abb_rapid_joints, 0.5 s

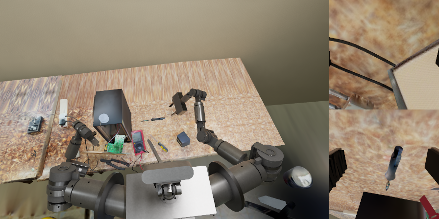R joints 149 -102 -52 -51 -17 96 80, 611 -99 101, 7 48 -88, -98 -14 -15, 73. L joints 59 57 -73 -110 -40 131 2, 406 536 84, 0 1 -100, -70 -71 -1, 96. Camera -115 9 1352, 51 -3 -86, -10 -100 -2
T_ROB_R: MoveAbsJ [149.5,-101.6,-52.1,-50.9,-16.7,96.1,79.6], vmax, fine, tool0;
T_ROB_R: g_MoveTo 72.6;
T_ROB_L: MoveAbsJ [59.2,57.3,-72.8,-109.9,-39.6,131.1,1.6], vmax, fine, tool0;
T_ROB_L: g_MoveTo 96.0;

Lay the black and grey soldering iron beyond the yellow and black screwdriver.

T_ROB_R: MoveAbsJ [149.4,-102.3,-54.1,-46.7,-13.9,90.5,88.7], vmax, fine, tool0;
T_ROB_R: g_MoveTo 71.9;
